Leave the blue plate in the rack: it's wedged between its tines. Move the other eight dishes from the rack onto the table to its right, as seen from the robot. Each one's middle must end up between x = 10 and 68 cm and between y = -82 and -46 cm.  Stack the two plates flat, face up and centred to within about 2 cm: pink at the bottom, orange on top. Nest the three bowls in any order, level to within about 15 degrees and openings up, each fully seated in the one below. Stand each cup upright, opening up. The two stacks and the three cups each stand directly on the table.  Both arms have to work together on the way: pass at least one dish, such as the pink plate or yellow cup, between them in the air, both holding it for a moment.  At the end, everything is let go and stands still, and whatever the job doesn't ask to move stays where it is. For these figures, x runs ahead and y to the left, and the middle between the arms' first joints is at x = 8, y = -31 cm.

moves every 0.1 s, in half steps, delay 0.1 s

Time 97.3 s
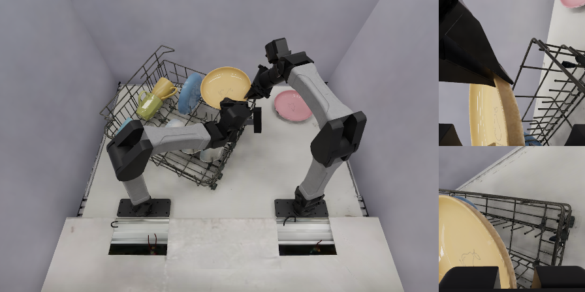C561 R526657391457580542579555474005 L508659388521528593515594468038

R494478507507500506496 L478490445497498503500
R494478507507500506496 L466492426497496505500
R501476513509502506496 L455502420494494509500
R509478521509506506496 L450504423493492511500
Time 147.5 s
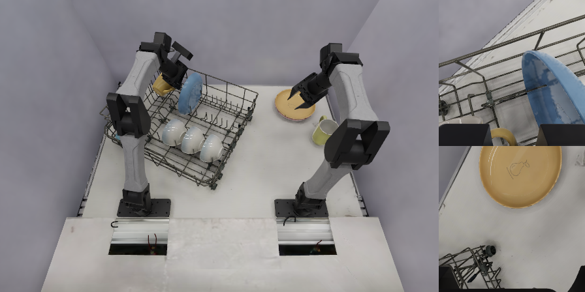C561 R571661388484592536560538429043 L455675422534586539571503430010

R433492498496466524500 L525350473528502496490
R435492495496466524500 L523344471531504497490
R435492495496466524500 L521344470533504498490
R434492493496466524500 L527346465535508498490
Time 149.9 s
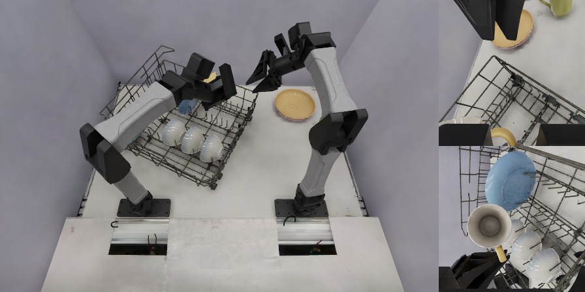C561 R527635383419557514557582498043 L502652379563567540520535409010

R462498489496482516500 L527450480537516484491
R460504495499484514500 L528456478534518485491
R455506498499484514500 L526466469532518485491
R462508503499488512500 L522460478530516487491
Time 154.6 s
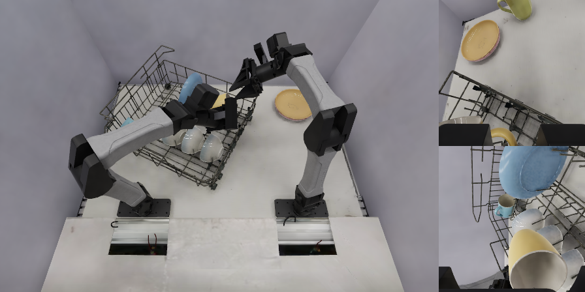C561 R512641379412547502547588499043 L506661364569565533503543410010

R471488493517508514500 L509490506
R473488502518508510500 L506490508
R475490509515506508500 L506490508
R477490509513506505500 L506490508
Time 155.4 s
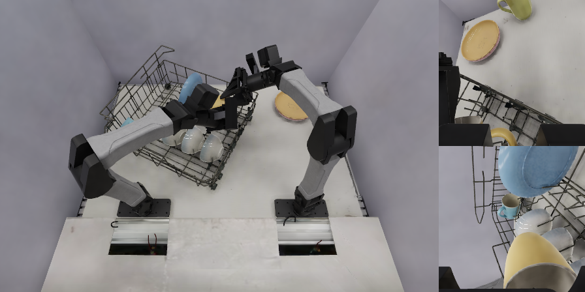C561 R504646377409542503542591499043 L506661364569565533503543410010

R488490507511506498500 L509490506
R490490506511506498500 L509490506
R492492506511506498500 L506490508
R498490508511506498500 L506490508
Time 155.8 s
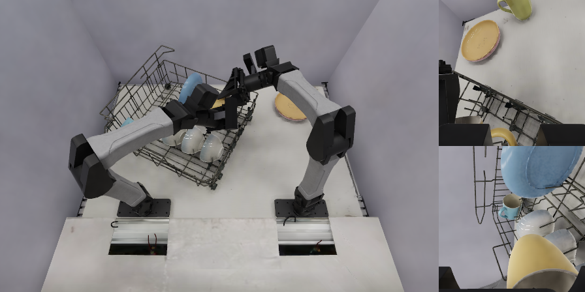C561 R502646376409542503542591500043 L506661364569565533503543410010

R502492509509506498500 L506490508
R502490509508506500500 L506490508
R502490509508506500500 L506490508
R502490509508506500500 L508490508
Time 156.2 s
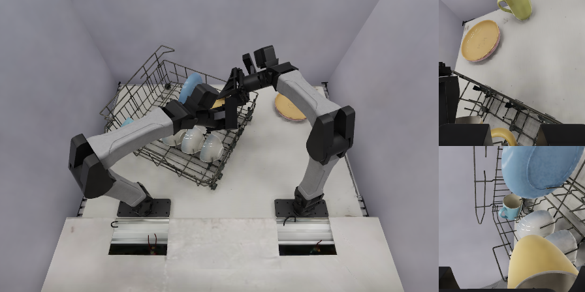C561 R501646376409542503542591501043 L506661364569565533503543410010

R502492509509506498500 L509490506
R503492507509506498500 L506490508
R503492505508504500500 L506490508
R503490505508504500500 L506490508
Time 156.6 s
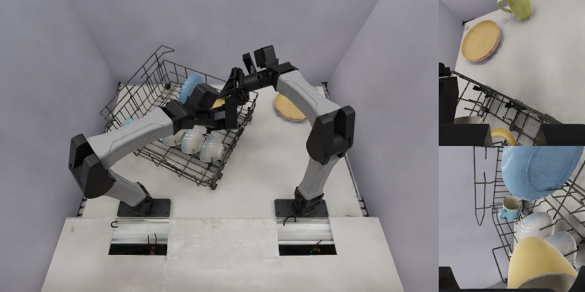C561 R501646377409542504542591501043 L506661364569565533503543410010

R503490503506504499500 L509490506
R503488503506504499500 L509490506
R503488503508504500500 L506490508
R503488503508504500500 L506492508
R503488503508504500500 L506492508
R503486503506504499500 L507492506
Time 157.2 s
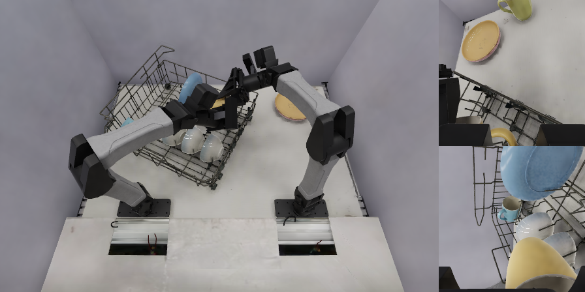C561 R501647377409542505542591501043 L506661364569564533503543410010

R503486503506504499500 L507492506
R504486501506502499500 L507492506
R504486501506502501500 L507492506
R504486501506502501500 L505492505
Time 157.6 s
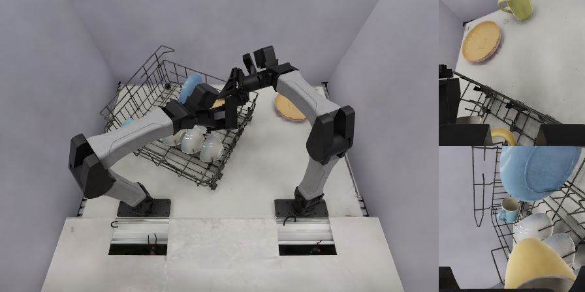C561 R501647377410542505542591501043 L506661364569564533503543410010

R504484501506502501500 L504492507
R504484501506502501500 L505494505
R504484501506502501500 L505494505
R504484501506502501500 L505496503
R504486501506502501500 L505496505
R502486500506502501500 L505496505
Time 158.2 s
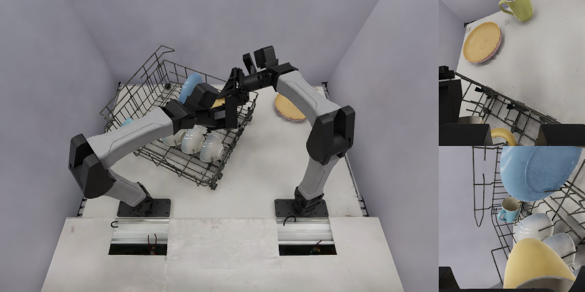C561 R501646377409542505542591501043 L507661364569564533503543410010

R502490500 L503496505
R501494502 L503496505
L503498503
L503498503
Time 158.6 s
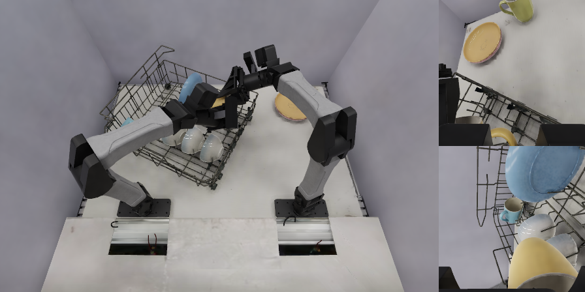C561 R502645377409541506541591503043 L507660364570564533503543410010

L503498503
R501500502502502499460 L503498505
R502498500502500499460 L503498505
R500498500502500499470 L503498503
R500498500500500500492 L503498503
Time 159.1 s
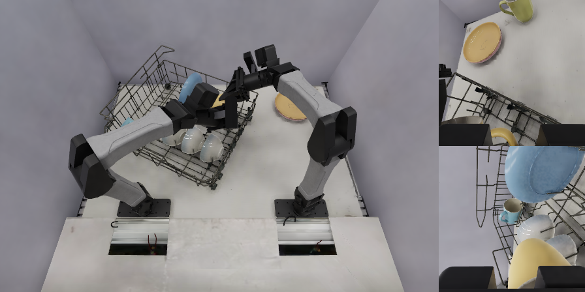C561 R502645377409542507542591502007 L507660364570564533503543410009

R502498500502500499495 L503498503
R502500500502500499495 L503498505
R502500500502500499495 L503498505
L503498505
L505498503
L503498503
L503498503
L503498505
L503498505
L503498503
L503498503
R500498498 L503500503500500500516
R500496498502498500495 L503500503500500500516
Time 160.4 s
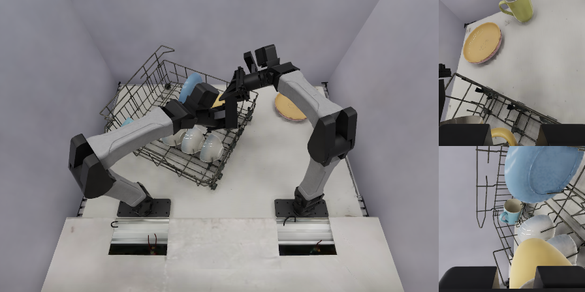C561 R502645377409542507542591502006 L507660364570564533503544410009

R500492498503498503495 L502502500498500500515
R497480495502496509500 L494518492493498504500
R494472492502494511500 L477524482490498508500
R494466490501494513500 L469518476488498509500
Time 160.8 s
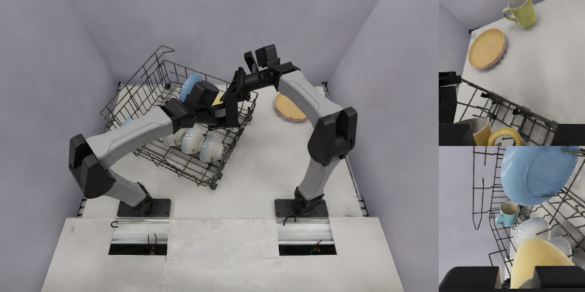C561 R502646378411544509544590503004 L508658365572561534503546411025

R494466490503494513496 L449504465488498509500
R495464488504494511496 L432492455487498511500
R508458492506496508496 L416492455482494514500
R520454494509500504496 L411502458479490518500
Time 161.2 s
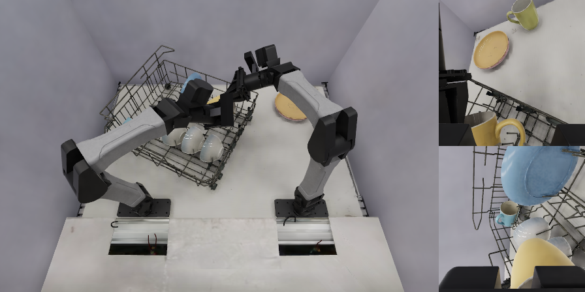C561 R502646378411544509544590504004 L504652364572559536505548413025

R545440500515508497496 L410530473472482524500
R566428507522516493496 L411552483466476529500
R564426507522516493496 L423564486466476529500
R571434504521516491496 L422568492464472531500
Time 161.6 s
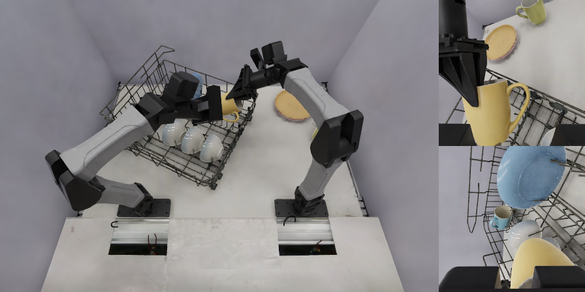C561 R511642380415549518551586507004 L493646365567561542511547413025

R574448499515518487496 L421570496464468531500
R574462499510518486496 L420570500464466531500
R583474495504522482496 L418572499464464529511
R584480493503522480496 L417572497464464529511
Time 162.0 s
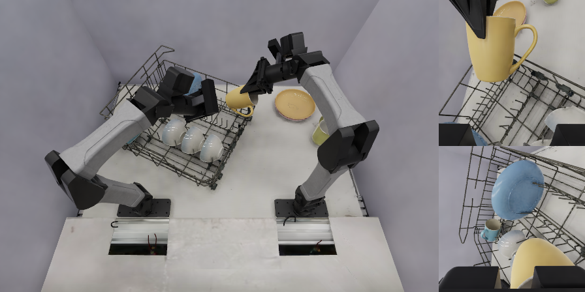C561 R524638381423556530561579506004 L485648368557568547520544412029

R581484488502520482496 L419568495464464529506
R580492484498520481496 L417564495464464529500
R580500482496520483496 L417562495465462527500
R578504482494520482496 L416562490465462527500
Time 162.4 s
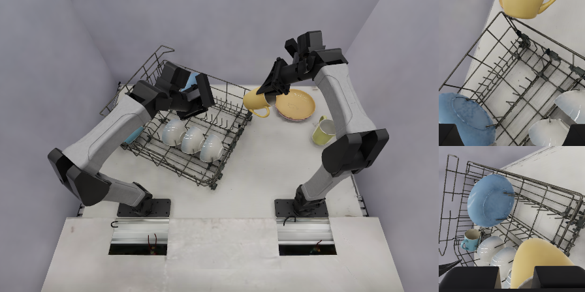C561 R538640380436567538571570497004 L475650373544574551531541414036

R577512477492520482496 L414562488465462527500
R576520475488520481496 L415560486465462525500
R575528470486520482496 L415560486465462525500
R549522477488514489496 L435556479469470519500
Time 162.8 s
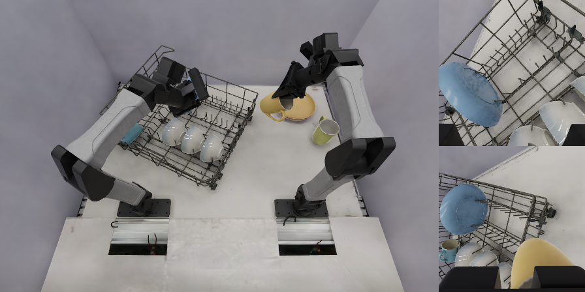C561 R550642377448575542578562487004 L466652376532579553541539417036

R547528474486514490496 L438554477469472519500
R552530473484514490496 L434552476469470519500
R561536467482518488496 L423552480466466521500
R549526475486514490496 L434550476469470519500
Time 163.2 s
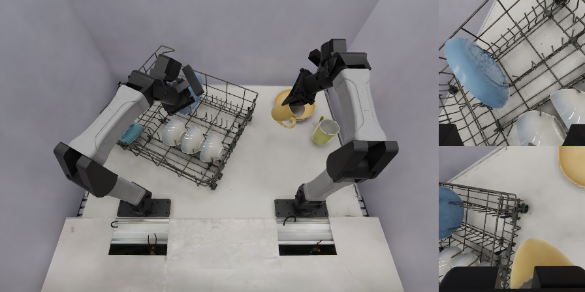C561 R559648374458582539582553476004 L459653378521582553549538421036

R548528472486514489496 L435550470469470519500
R550530471486512489496 L434548468469470517500
R560540463483514486496 L425548470467466519500
R551532469484514490496 L435546472469470517500
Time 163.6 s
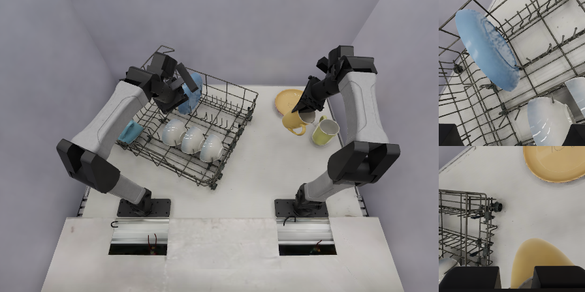C561 R569653369469588535584543467004 L451655379510585552556538426036

R549534468484512488496 L436546468469470517500
R551536469484510488496 L435544462467470517500
R560542463481512485496 L429542463467466517500
R551534469484510488496 L437540462470470515500
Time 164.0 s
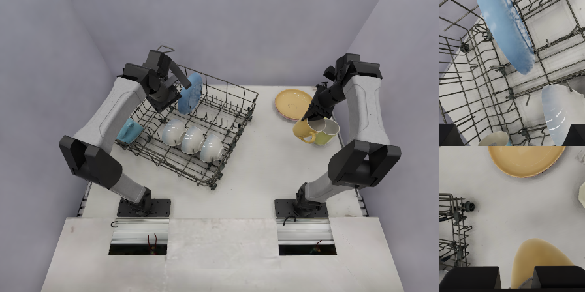C561 R578659364479593529585532458004 L442656380499587549563538432036

R551534469485508486496 L438540459470470515500
R554538470485506486496 L436540456468470515500
R566544466483508484496 L428538456465466516500
R554536472487506487496 L438536457468470515500
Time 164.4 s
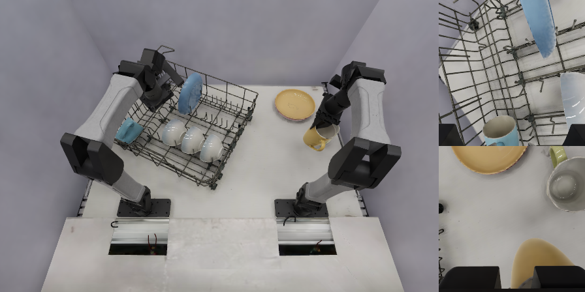C561 R588664359488597521585521453004 L434657380489589545569539439036

R556536478489504485496 L443536456470472513500
R561540484492500484496 L443536454470472513500
R572546482491502479496 L437536454470470513500
R560538490492502482496 L447536457471474512500
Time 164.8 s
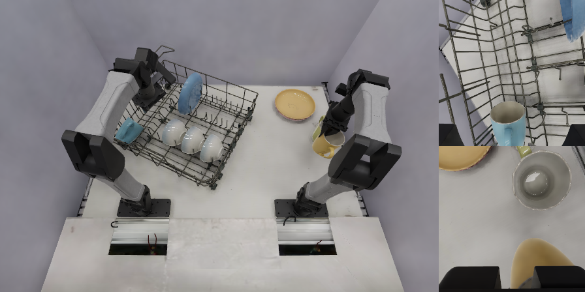C561 R597670354496599514586511450004 L426658379480589540574540447036

R557544495493502484496 L452542458473478508500
R551548500497502487496 L460548462476482507500
R552554498496502489496 L460552462476484507500
R539540501496502491496 L470552462476486505500
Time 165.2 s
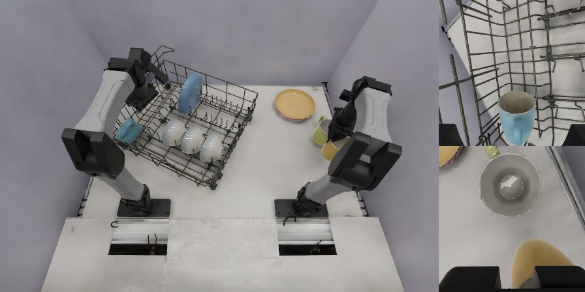C561 R605676351504599510586502450004 L419659379474589536577542452036

R525538506497502493496 L478554462475490502500
R514540510 L484556461475492502500
R509546504 L485558459475494502500
R505542503 L487558458475494502500
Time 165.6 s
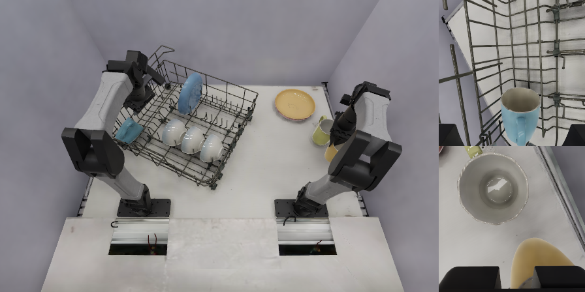C561 R609680350508599509587498450004 L416662378472590534579542455036

R507530506 L489548460477494501500
R506526508500506502496 L490540463479494501500
R505526505498506501496 L493536461479494501500
R503524503498506501496 L493536459477496501500
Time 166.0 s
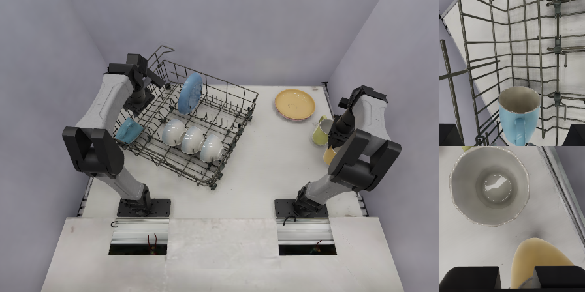C561 R609683349508599509587498450004 L415664378471590533579542455036

R500522502497504503496 L491534459479496503500
R501518502497504503496 L489528460478496505500
R499520504497504503496 L491528461479494503500
R497522503497506505496 L491528461479494503500
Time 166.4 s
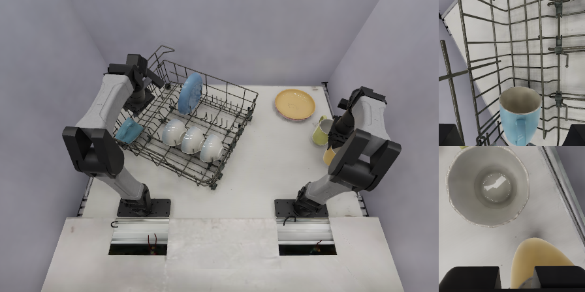C561 R609684349508599508587497450005 L414665378470590533578542454036

R497522503497506505496 L493528459479494503500
R497520503497506505496 L493528459479494503500
R499518506497504503496 L493528459479494501500
R499516506497504503496 L495530460479496501500
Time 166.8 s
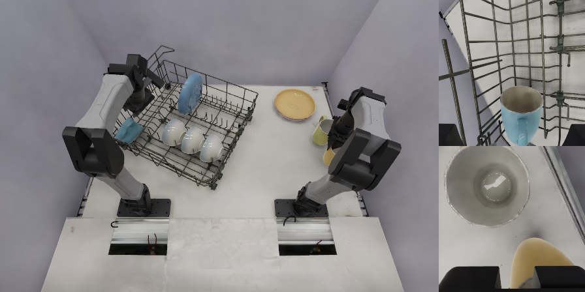C561 R609685349507599508587497450005 L414664378470590533578543455036

R499514504499504504496 L495530460479496501500
R497510503 L495530460479496501500
R497510503 L495530460479494501500
R497508503 L495530460479494501500
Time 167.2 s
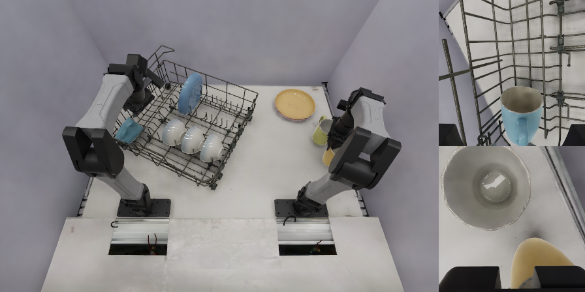C561 R609686349507600507587497450005 L414665378470590533578543454036

R497508503 L494526464481494502500
R497508503 L496524464482496500500
R497508503 L496524466482496500500
R497508503 L496524464482494500500
R496508501 L496524464482496500500
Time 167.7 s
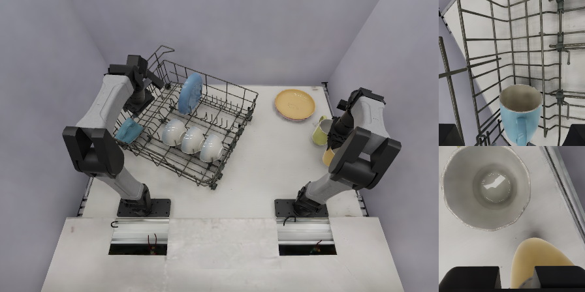C561 R609686349507599507587497450005 L414665378469590532578543454036

R496506501 L498524465482496500500
R496504501 L498524465482496500500
R497502503 L498524465482496500500
L498524465482496500500
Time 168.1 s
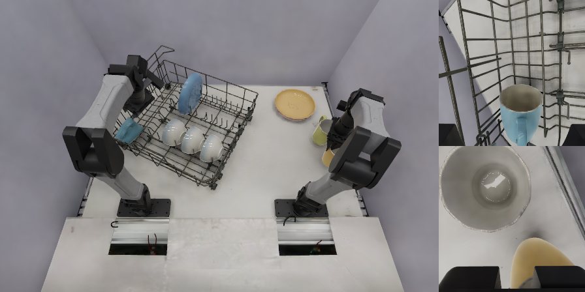C561 R609687349507600507587498450005 L414665378469590532578543454036

L498524465482496500500
L497520469484496500500
L499512479490496500500
L498508491496496501500
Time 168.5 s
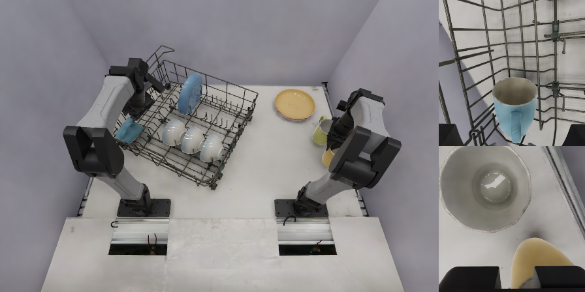C561 R609687349506600507586498449005 L413667374469592525578540452036

L501506496
L500506498
hold
hold
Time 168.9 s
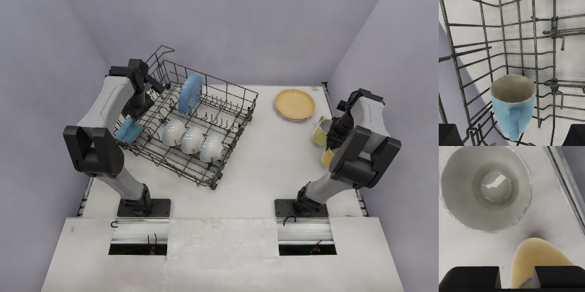C561 R609687350506600507586499449005 L413668373469592525579540452036

hold
R502504500
R501508502500502500496
R502514500
R502518500498504500496
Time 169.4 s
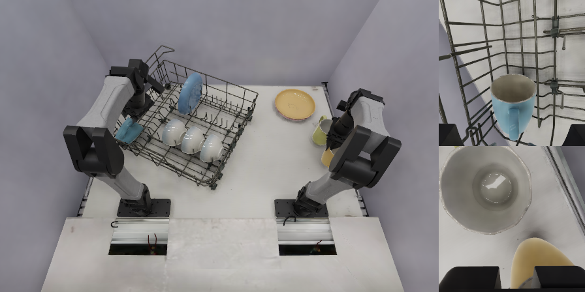C561 R609688350506600507586499449005 L413668373468592524579540453036

R500518498
R500518498
R502520499
R502518499
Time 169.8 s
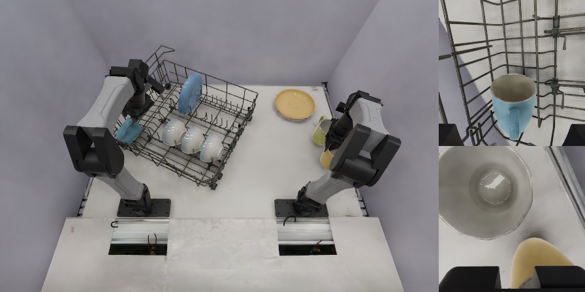C561 R609690350505600506585499448005 L413668373468592524579540453036

R502518499
R504518499
R502518499
R502520499
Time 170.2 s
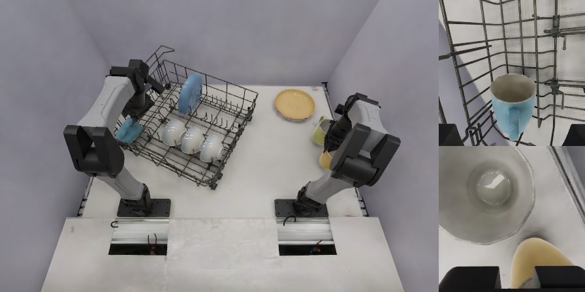C561 R609693350505600506585499447005 L413668373468592524579540453036

R502520499
R502518499
R502518499
R502518499
